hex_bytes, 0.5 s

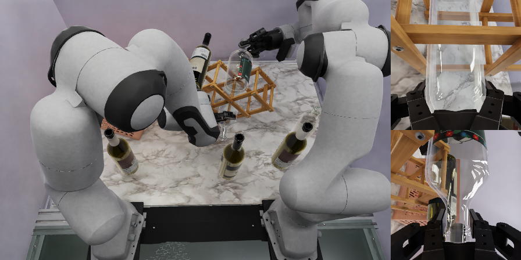R 189 674 751, -94 1 -35, -1 -100 -3, 29. L 135 858 542, 73 58 36, 66 -73 -16, 59. Camera 935, 1 87 50, 100 -1 0

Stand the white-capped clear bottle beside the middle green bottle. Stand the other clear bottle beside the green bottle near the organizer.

7FE8137FF800800800FF58038067F9800800800C64
